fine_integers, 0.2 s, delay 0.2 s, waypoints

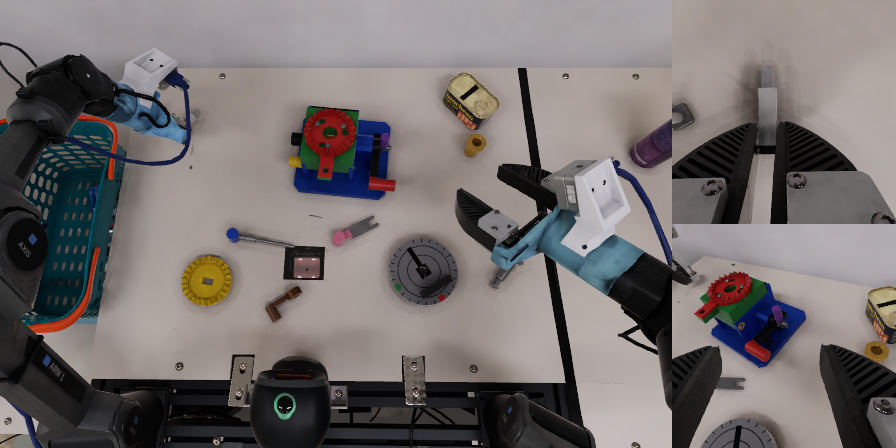R 308 -218 195, 70 56 -44, 53 -82 -19, 68. L 493 277 31, 30 -17 -94, -54 -84 -2, 11. Camera 109 -27 685, 29 1 -96, 1 -100 -1
30829,-21849,19507,-22822,-5259,-13131,6816,49274,27728,3095,28889,-8583,5219,1122

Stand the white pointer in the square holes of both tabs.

30858,-21772,19537,-22925,-5272,-13164,6908,48245,25252,11170,29022,-12421,6700,0
